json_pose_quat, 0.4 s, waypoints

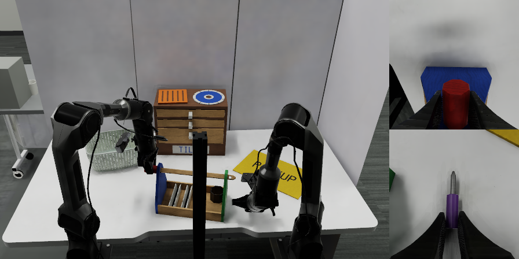R 196 -195 24, 64 -2 -77, -4 -100 -2, 12. L 259 140 142, -2 -9 -100, 98 -20 0, 25. Camera -657 28 870, 84 -3 -54, -4 -100 0
{"right": {"position": [0.196, -0.195, 0.024], "rotation": [0.000, -0.940, 0.024, -0.341], "gripper": 0.012}, "left": {"position": [0.259, 0.140, 0.142], "rotation": [0.029, 0.775, 0.631, -0.034], "gripper": 0.025}}

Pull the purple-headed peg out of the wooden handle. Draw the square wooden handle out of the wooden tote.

{"right": {"position": [0.195, -0.199, 0.013], "rotation": [-0.006, -0.939, 0.021, -0.344], "gripper": 0.000}, "left": {"gripper": 0.000}}
